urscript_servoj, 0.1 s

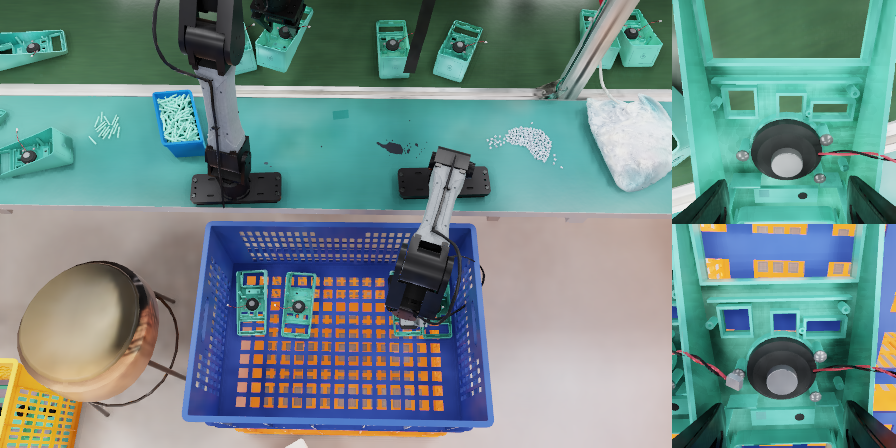R joints 161 164 40 35 0 -20, -176 -166 -279, -1 1 -100, -1 100 1, 58. L joints -18 105 90 -70 0 3, 344 121 133, 8 -2 -100, -35 -94 -1, 58. Camera -547 -3 1057, 40 1 -92, -2 -100 -2
servoj([2.8065, 2.8614, 0.6915, 0.6114, 0.0087, -0.3462]) # right
rq_move(104) # right
servoj([-0.3069, 1.8369, 1.5656, -1.2194, -0.0023, 0.0441]) # left
rq_move(104) # left

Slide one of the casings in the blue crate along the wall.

servoj([2.9063, 2.8636, 0.6572, 0.6263, 0.0023, -0.1971]) # right
rq_move(73) # right
servoj([-0.3079, 1.8364, 1.5683, -1.2134, -0.0030, 0.0432]) # left
rq_move(73) # left
